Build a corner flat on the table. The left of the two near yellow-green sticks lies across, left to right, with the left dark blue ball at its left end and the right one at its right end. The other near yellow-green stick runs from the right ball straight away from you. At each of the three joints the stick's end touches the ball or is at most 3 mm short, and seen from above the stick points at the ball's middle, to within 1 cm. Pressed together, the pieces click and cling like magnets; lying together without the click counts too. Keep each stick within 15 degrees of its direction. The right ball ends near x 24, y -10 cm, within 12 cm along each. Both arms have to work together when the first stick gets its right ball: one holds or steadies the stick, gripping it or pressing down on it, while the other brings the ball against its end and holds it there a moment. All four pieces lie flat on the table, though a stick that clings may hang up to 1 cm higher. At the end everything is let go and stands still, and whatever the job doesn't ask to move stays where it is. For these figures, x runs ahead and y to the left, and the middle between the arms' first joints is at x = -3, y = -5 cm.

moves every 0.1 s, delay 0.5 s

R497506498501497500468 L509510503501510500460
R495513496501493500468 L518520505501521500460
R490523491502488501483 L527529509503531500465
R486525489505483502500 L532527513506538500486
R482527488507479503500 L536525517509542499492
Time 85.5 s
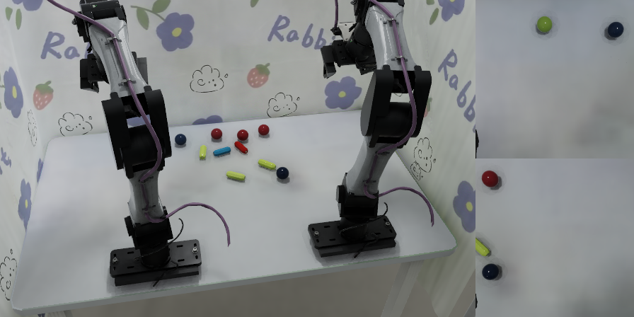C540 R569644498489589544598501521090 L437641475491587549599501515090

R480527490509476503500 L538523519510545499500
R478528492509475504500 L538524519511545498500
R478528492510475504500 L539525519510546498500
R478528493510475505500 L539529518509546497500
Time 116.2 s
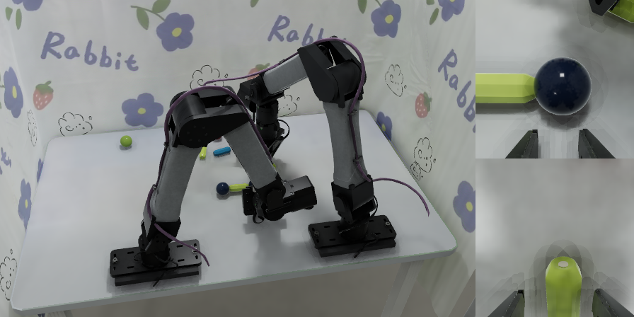C540 R524715493502600498552501586037 L518714463486558581599501517022

R497500504
R497500503
R498500503
R499500502
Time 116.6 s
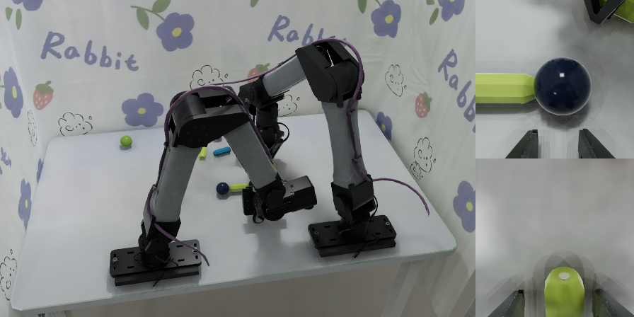C540 R524717494501600498552501586037 L518714463486558581599501516022

hold
hold
hold
hold
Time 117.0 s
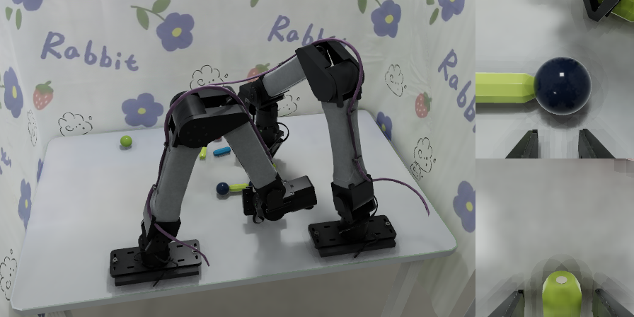C540 R524717494501600499552500586037 L518714463486558580599501516022

R500500500499500500471
R500500500499500500471 L500500501
R500495500500508500486
R500490500500516500491 L500500502
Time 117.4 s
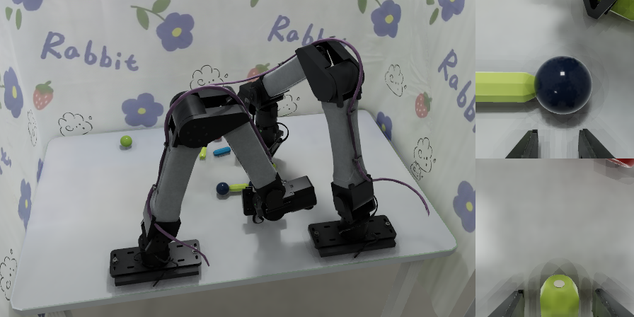C540 R524717495500600499552500586037 L518714463486558580599501516022

R499486500500523500491 L500500502
R498482500500527500491 L500500503
R495480501501529501490 L500500502
R492478503502530501490 L501500502
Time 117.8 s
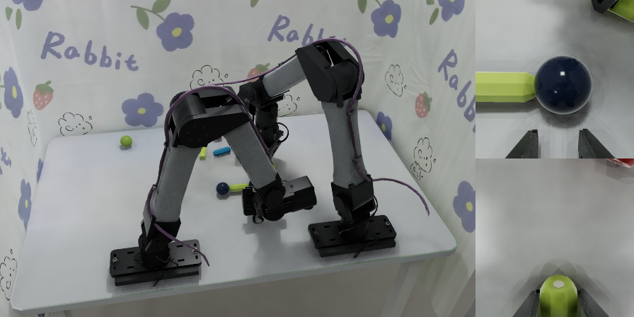C540 R524717495500600499553500585018 L518714463486558580599501516022

R489479502502530501490 L501500502
R486480502502530502490 L501500503
R484483502503530502490 L501500503
R484486501502530501490 L501500503
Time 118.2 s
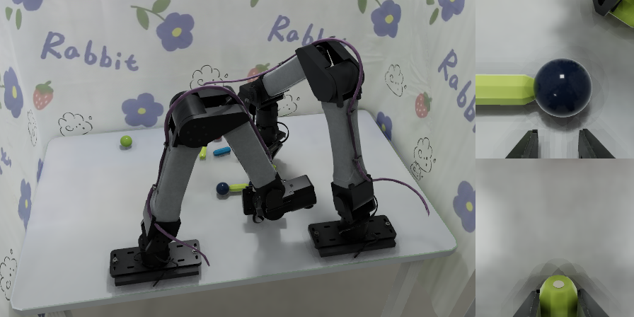C540 R524716494502600497573501568018 L518714463486558580599501516022

R483489500502531501490 L501500503
R484492499502531501490 L501500503
R486501494501523501490 L501500503
R487507491500515500490 L501500502
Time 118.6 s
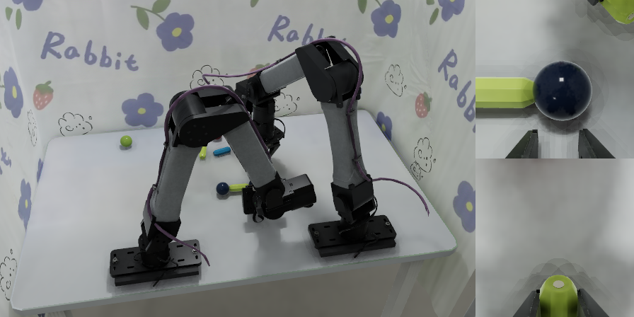C540 R521713494502600497589500546018 L518714464486558580599501516022

R488510491500508500490 L501500502
R492510492500505500490
R496507492500503501490
R498504493
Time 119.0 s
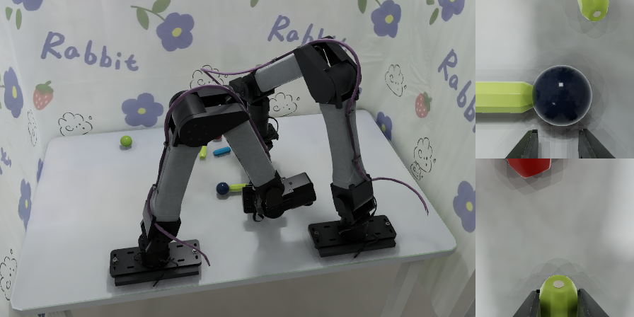C540 R516712492501600499598500522018 L518714465486558580599501516022

R498502492
R496499492 L501500501
R495496492502501502490
R496496492502501502490
